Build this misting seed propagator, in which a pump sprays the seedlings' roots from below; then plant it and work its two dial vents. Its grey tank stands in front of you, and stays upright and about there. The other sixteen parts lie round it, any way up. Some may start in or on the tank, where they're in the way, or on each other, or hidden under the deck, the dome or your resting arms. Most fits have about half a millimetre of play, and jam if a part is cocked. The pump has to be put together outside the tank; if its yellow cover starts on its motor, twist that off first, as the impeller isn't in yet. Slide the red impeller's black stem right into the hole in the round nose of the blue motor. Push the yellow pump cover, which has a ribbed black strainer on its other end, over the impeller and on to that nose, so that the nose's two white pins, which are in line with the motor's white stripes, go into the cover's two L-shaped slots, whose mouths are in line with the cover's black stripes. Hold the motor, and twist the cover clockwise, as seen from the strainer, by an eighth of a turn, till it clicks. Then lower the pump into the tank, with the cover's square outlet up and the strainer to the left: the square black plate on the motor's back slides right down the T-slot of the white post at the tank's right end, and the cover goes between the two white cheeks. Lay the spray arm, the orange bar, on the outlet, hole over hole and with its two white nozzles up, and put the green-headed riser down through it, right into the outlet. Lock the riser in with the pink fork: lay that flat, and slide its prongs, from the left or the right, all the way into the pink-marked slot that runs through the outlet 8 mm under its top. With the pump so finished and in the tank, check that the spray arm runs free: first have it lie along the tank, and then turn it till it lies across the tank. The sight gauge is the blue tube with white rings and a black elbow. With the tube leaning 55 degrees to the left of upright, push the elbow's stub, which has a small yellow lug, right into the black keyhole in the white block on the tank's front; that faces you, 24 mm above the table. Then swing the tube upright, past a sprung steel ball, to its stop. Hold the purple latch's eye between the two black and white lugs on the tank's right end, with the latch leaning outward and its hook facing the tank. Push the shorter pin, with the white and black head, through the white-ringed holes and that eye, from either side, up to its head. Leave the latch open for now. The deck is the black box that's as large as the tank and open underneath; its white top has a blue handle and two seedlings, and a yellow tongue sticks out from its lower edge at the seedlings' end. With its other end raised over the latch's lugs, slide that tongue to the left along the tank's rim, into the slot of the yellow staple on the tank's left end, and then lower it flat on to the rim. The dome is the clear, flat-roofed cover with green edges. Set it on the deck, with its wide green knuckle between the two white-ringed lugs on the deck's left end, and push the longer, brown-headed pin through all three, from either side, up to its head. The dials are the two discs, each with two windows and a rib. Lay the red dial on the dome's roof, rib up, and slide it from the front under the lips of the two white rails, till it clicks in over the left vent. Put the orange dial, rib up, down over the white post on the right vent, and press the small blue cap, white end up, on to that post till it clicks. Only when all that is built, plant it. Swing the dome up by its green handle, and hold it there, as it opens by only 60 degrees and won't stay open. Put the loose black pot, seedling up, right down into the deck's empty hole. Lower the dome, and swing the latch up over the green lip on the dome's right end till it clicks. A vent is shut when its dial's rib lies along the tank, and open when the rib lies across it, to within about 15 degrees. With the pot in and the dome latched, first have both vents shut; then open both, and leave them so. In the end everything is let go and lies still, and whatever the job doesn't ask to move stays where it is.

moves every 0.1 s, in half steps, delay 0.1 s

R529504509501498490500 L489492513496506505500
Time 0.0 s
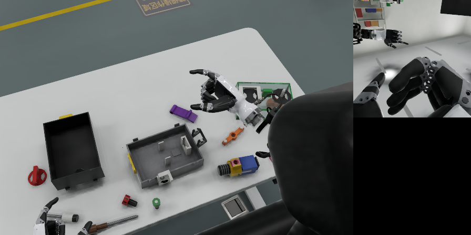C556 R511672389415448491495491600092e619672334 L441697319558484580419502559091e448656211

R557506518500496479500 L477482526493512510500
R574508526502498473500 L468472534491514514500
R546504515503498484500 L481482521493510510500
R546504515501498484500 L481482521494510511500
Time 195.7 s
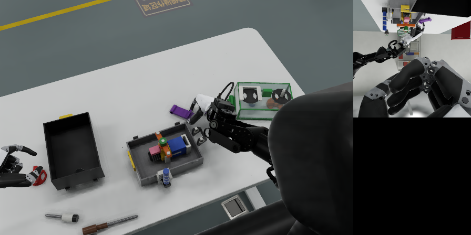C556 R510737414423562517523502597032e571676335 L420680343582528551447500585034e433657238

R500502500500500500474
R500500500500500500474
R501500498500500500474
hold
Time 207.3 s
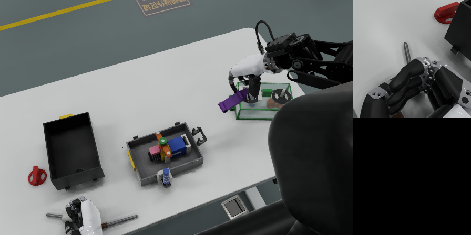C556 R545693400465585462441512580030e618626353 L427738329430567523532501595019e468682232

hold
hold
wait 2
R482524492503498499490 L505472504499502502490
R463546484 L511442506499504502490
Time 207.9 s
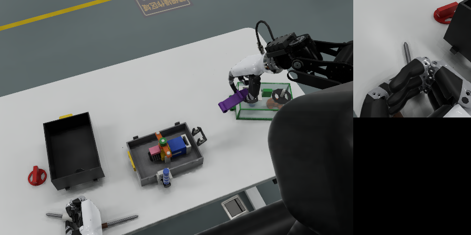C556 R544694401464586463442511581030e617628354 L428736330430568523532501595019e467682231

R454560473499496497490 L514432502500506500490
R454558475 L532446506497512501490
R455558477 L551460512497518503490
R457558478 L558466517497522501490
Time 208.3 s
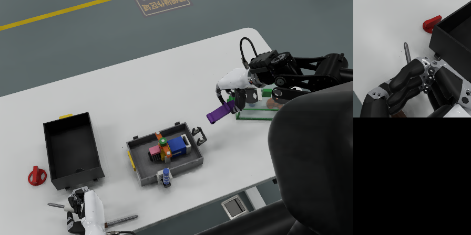C556 R535705396466586462441511580030e611633356 L435724333432567529541502591019e465679227

R468544483 L556468516497522501490
R476530488500502500490 L559470519499522504490
R481524494 L561472520499522504490
R489516494 L562476522497522503490
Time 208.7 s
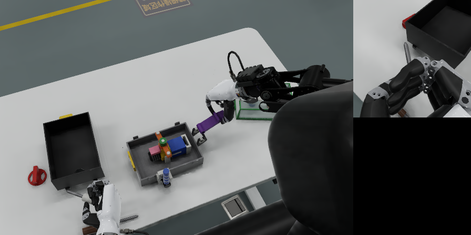C556 R529712394465586463441511580030e606637357 L447719336436567538554504584019e463678226

R497506497 L563476525497524503490
L563476525499524502490
L563476525499524502490e500506513
L563478525497524503490e503508516
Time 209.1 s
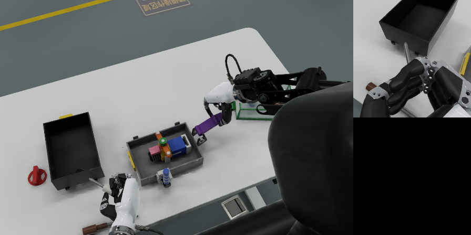C556 R529713394465586462441511580030e605638357 L460714341442567547568507573019e461678228

L565478527499522502490
L567478528499524502490
L567478528499524502490
L565476527499524502490
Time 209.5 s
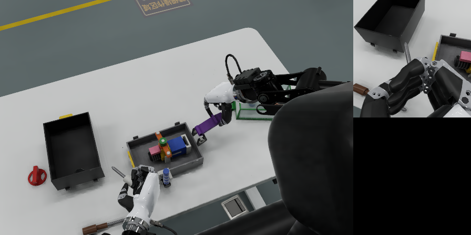C556 R529713394465586462441511580030e605638357 L474711346450567555579510560019e460680232

L567476528499524502490
L567476528499524502490
L566476530499524502490
L568480530499524502490
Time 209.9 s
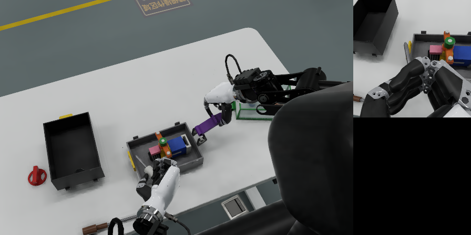C556 R529713394465586462441511580030e605638357 L487708350459568561588512546019e459681240

L568486530499524502490
L563490527499522502490
L540490519500514500490
L535494515500510500490
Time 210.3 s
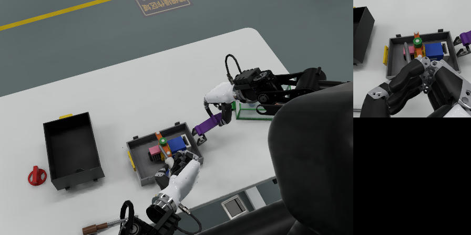C556 R529713394465586463441511580030e605638357 L499706355467568566594514532019e459682248

L534498513499512502490
L534498513500512500490e485492535
Re497488501 L525498512500508500490e479490533
Re497488501 L513498513501506503490
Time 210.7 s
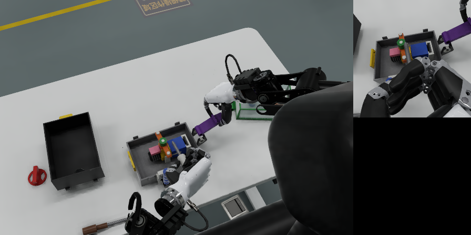C556 R529713394465586462442511580030e605638357 L506706357472568567596514525019e458682253

L511498510499506502490
L513498506
L515498507500504500490
L513500504500504500490e486490518
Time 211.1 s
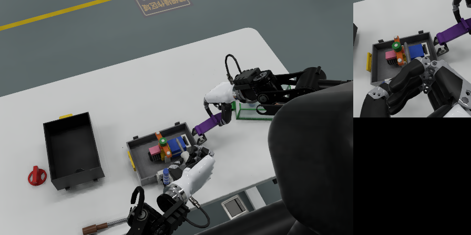C556 R529713394465586463441511580030e605637357 L508706358474568568596515522019e456681257

L513500504500504500490e481488521
L503496509501504503490
L503498505
hold
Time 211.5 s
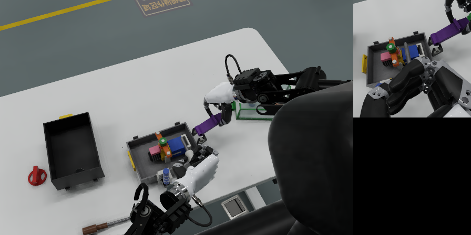C556 R529713394465586462441511580030e605637357 L510705359476568569597515519019e455680260

hold
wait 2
R501500498499504502490
R503500499501506503490
hold
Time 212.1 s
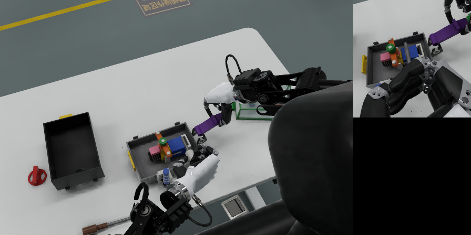C556 R529713393464586463442511581030e605637357 L510705359476568569597515519019e455680260

hold
hold
hold
R500506500
R500512500
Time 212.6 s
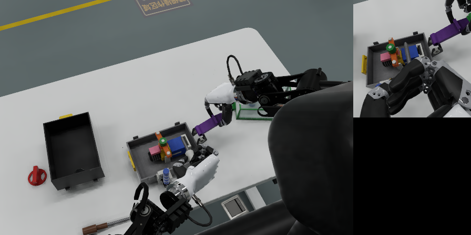C556 R529713393463586464443510582030e606637357 L510705359476568569597515519019e455680260

R500512500
R500512500
R500514500
R500518500
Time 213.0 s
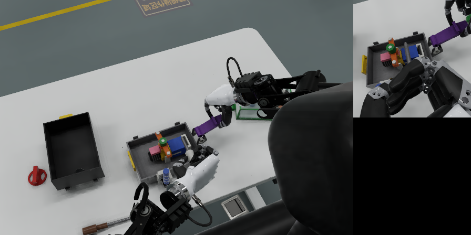C556 R529716393463586464443510582030e605638357 L510705359476568569597515519019e455680260

R500512500
R500510500
R500514500
R500518500
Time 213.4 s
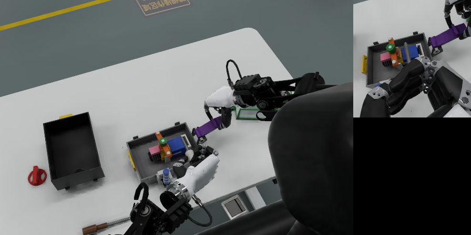C556 R529717393463586464443510582030e605639357 L510705359476568569597515519019e455680260

R501512498
R501504498
Re495492503
Re495492503
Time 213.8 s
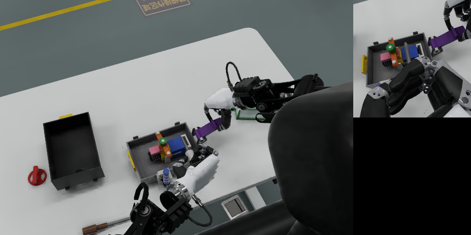C556 R529719393463586464444510582030e604640357 L510705359476568569597515519019e455680260

hold
hold
hold
hold
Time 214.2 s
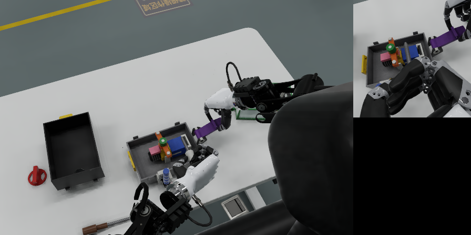C556 R529719393463586464444510582030e604639357 L510705359476568569597515519019e455680260

R500502500
R502504501
hold
hold
hold
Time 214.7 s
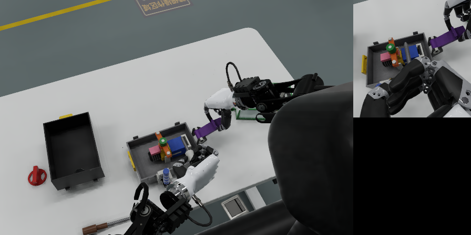C556 R529719393463586464443510582030e604639357 L510705359476568569597515519019e456680260

hold
L520522504499500497490
L539544508497500495490
L552552508496500492490
L535530507
L533528509
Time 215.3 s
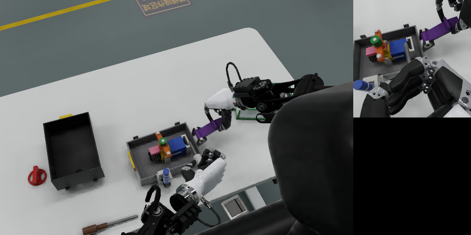C556 R530720393463586464443510582030e604639357 L517714360477570567597513519019e460682263

L533532509502500501490e515502526
L535532507e512500527
L523520514
L522516511504500501490
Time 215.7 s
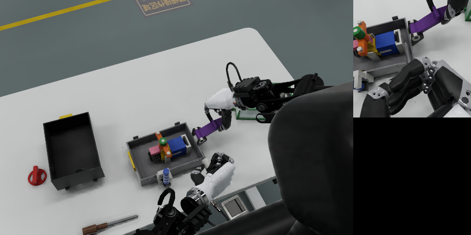C556 R530720393463586464443510582030e604639357 L523721361477570567597514519019e463683266

L517510507
L511506510e499494523
L506506514e495490528
L500502519
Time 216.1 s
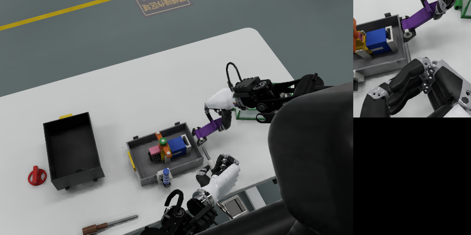C556 R530720393463586464443510582030e604639357 L526724363477569568597514519019e465683268

L501502515501500503490
L506500513
L505502512
L505502512e495490523
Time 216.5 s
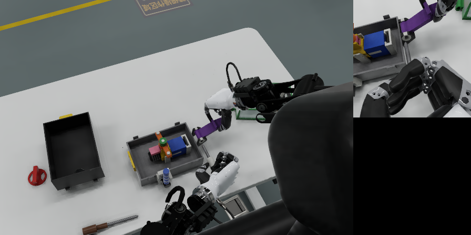C556 R530720393463586464443510582030e604639357 L526725365476569568597515519019e465682272

L503500509e491488522
L496494511
L496496505
hold
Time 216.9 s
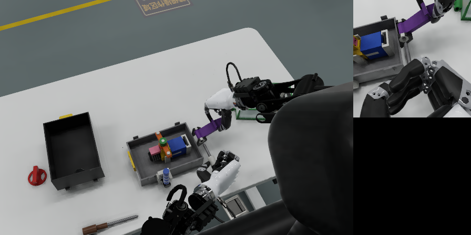C556 R530720393463586464443510582030e604639357 L526726366476569568597515519019e465681274

L499498502
L499498502
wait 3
L497500503
L496500505
L499500504
hold
hold
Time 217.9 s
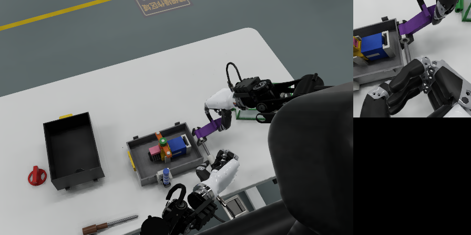C556 R530720393463586464443510582030e604639357 L526726366476569568597515519019e465680274

hold
L499500504
L498498508
L498498506
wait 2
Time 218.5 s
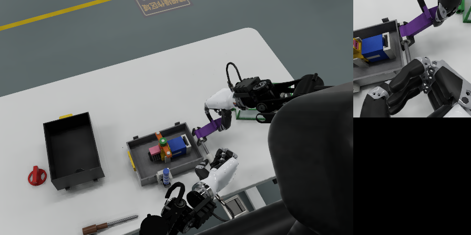C556 R530720393463586464443510582030e604639357 L525726367476569568597515519019e464680275

hold
L499500504
L496500507
L496498505
hold
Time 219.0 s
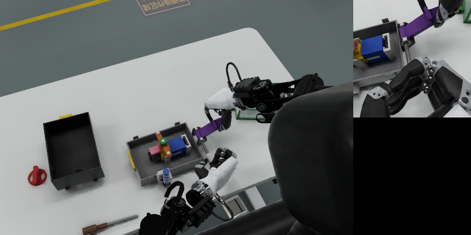C556 R530720393463586464443510582030e604639357 L525725368476569568597515519019e464680275

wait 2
L503500497
L504502493497500501490
L505504491
L504502493
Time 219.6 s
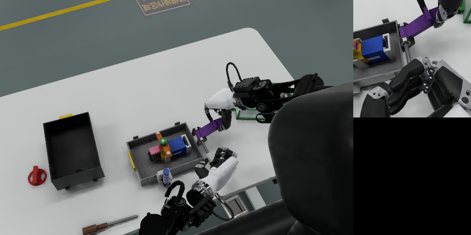C556 R530720393463586464443510582030e604639357 L525725367476569568597515519019e464680275

L501502496
L501502496
L501502496
L501504498
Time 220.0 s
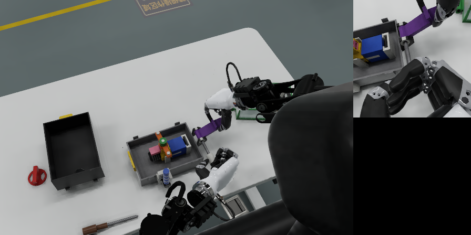C556 R530720393463586464443510582030e604639357 L526725367476569568597515519019e465680275

hold
L499502502
L498500506
L497498510
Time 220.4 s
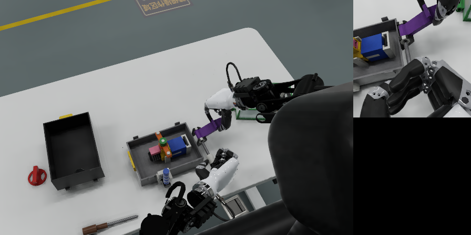C556 R530720393463586464443510582030e604639357 L525726367476570568597516519019e465680275

L496496511
L496498511
L496498511
L496500511
